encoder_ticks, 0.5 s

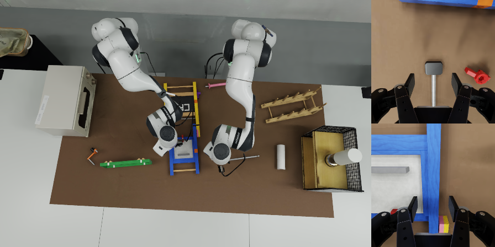R joints 12 38 19 -87 -14 120 31, 616 -57 33, -1 0 -100, 10 -100 0, 55. L joints -27 38 12 -80 -1 116 67, 693 218 60, -2 8 -100, -99 -16 0, 65. Camera 875 42 1449, -27 -1 -96, -4 100 0
2181,2477,2268,1056,1888,3418,2396,55,1741,2479,2180,1135,2032,3364,2811,65

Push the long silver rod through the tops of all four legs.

2185,2492,2266,1069,1883,3423,2396,55,1741,2479,2180,1135,2032,3364,2811,64
